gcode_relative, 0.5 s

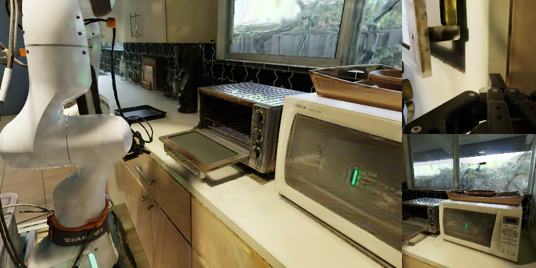R 256 381 258, 84 9 -53, -53 -4 -84, 1. Camera 20 -596 685, 42 84 -34, 90 -44 0

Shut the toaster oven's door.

G91 G1 X50.4 Y3.3 Z3.9 A0.1 B0.1 C-0.1 S1.3
